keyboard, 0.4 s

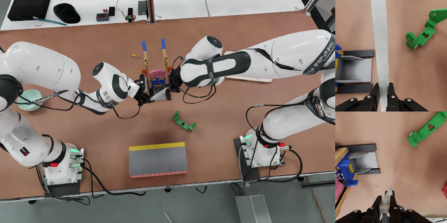R -9 839 517, -50 87 -4, 10 1 -99, 17. L -114 935 505, 51 86 5, 10 0 -100, 16. Camera 1050, -1 91 42, 100 1 0

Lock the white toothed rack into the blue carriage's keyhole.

R> s1 x17 L> a2 f1 w1 z15
